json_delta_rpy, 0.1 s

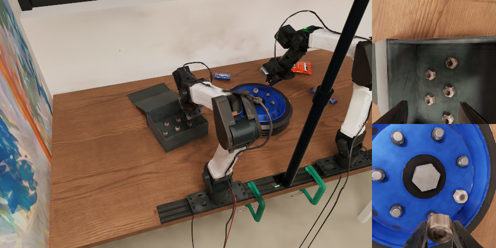R 360 -110 176, 22 33 -92, 94 20 29, 21. L 329 244 146, 55 -19 -81, -83 -18 -53, 41. Camera -487 511 912, 68 -21 -70, -29 -96 0

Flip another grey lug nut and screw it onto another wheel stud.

{"right": {"position": {"x": 3.5, "y": -2.1, "z": -10.6}, "rotation": {"roll": -5.3, "pitch": 3.3, "yaw": 6.1}, "grip": 0.11}, "left": {"position": {"x": 7.1, "y": 15.5, "z": -16.6}, "rotation": {"roll": 3.7, "pitch": 8.7, "yaw": 2.2}}}
